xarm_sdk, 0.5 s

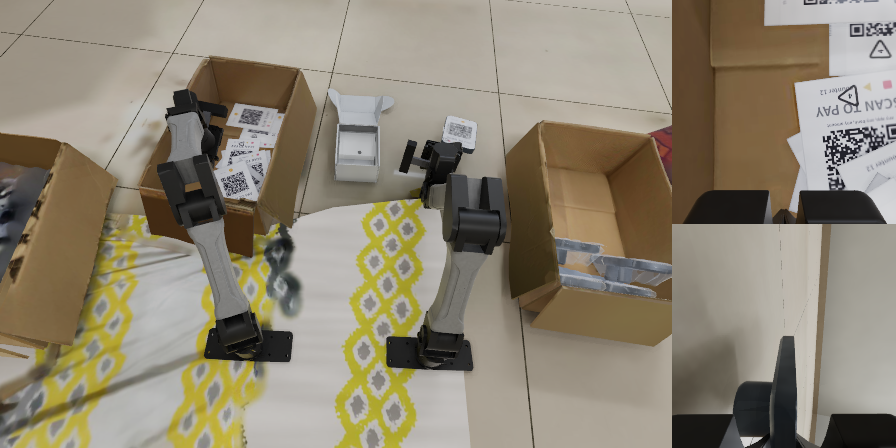R 553 -319 92, 93 -27 -25, 24 -8 97, 18. L 502 397 25, 39 1 -92, -13 -99 -7, 0. Camera -147 22 878, 48 0 -88, 4 -100 2
right.set_servo_cartesian([552.8, -318.7, 92.3, 104.6, -0.5, 73.8])
right.set_gripper_position(202)
left.set_servo_cartesian([501.7, 396.8, 24.8, -175.8, -22.6, -9.2])
left.set_gripper_position(0)

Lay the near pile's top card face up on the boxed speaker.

right.set_servo_cartesian([550.3, -309.0, 156.6, 101.0, -0.9, 74.2])
right.set_gripper_position(0)
left.set_servo_cartesian([490.4, 396.1, 23.8, -175.8, -20.4, -9.2])
